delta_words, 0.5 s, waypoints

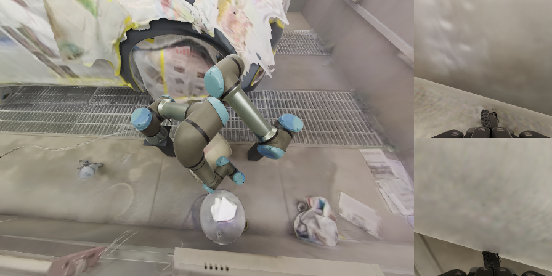R -77 1003 467, 10 84 -54, -59 -38 -71, 0. L 104 1001 213, -23 88 43, -63 20 -75, 0. Camera 1147, -2 90 43, 100 2 0

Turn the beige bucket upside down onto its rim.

R right 2 near 2 close 1 L left 3 away 3 tipaway 0 open 1
